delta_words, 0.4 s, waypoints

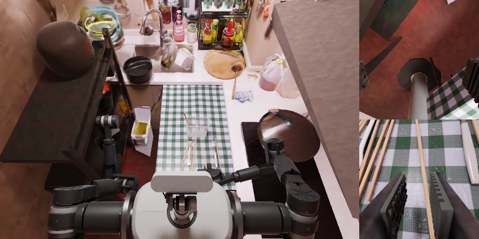R 160 1296 499, -6 72 69, 100 5 3, 19. L -420 1212 613, 0 100 1, 76 -1 65, 80. Camera 1359, -1 83 56, 100 1 0

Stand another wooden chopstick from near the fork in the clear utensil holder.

R right 7 down 6 near 24 tipaway 2 ccw 6 tipright 3 close 1
